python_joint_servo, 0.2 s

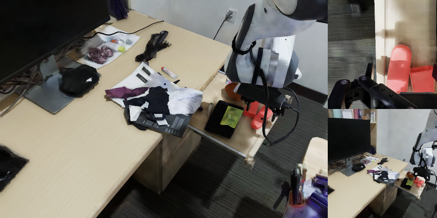R joints -25 43 -21 -126 36 160 20, 296 -402 -14, -9 1 -100, 99 -9 -9, 87. Camera 238 341 763, 35 -57 -75, -85 -52 0
arm.servo_j([-0.437, 0.754, -0.374, -2.195, 0.629, 2.785, 0.344])
arm.gripper.move(0.087)

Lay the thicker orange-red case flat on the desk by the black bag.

arm.servo_j([-0.446, 0.758, -0.367, -2.184, 0.650, 2.792, 0.345])
